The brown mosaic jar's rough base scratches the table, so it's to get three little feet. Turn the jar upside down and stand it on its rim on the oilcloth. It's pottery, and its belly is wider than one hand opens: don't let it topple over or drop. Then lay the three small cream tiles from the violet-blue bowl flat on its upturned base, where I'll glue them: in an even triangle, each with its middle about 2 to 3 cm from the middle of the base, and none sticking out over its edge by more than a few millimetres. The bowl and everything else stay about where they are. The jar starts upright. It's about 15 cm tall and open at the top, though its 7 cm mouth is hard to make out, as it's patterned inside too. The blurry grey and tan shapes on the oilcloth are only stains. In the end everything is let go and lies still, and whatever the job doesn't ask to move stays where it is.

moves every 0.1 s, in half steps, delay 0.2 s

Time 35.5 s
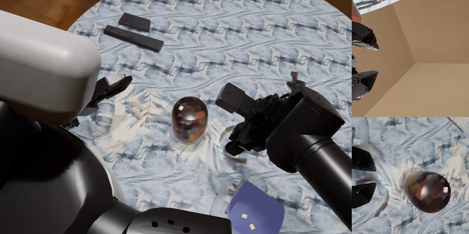C559 R535714349470593522543493590022e569620259 L470685388586456527472416454040e350672328

R525534355488486496500e478472412
R515522387489488497500e480474437
R509512431492494498500e488484465
R500506474e494494487
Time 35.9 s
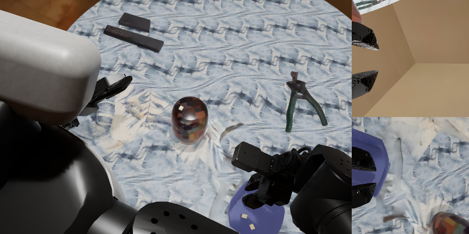C559 R543722319472595512533498595022e565616238 L470685388586456527472416454040e350672328

R497502492
hold
hold
hold
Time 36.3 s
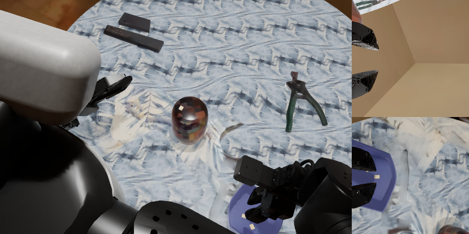C559 R544723313472596509531500595022e564615235 L470685388586456527472416454040e350672328

R500528500
R500556500500498500500
R499572494
R499572494498498501500
R499554494
R501536494
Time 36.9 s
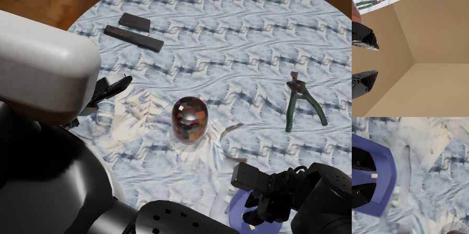C559 R544733314472596509530500595022e565618239 L470685388586456527472416454040e350672328

R502518499
R502510499
R500506500500500500484
R499504498500500500484
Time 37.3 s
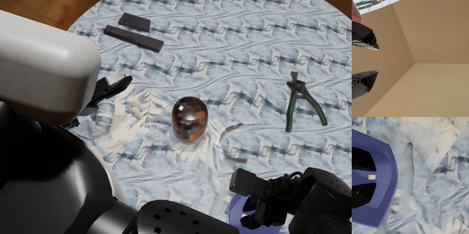C559 R544739313472596508529500596022e566621242 L470685388586456527472416454040e350672328

R502504499499500498489
R502504499
R502504499
R502504499
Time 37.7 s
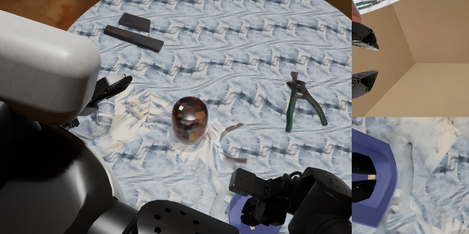C559 R543740313472596508529500596008e566621242 L470685388586456527472416454040e350672328

R502494499
R502484499
R502442499
R502406503
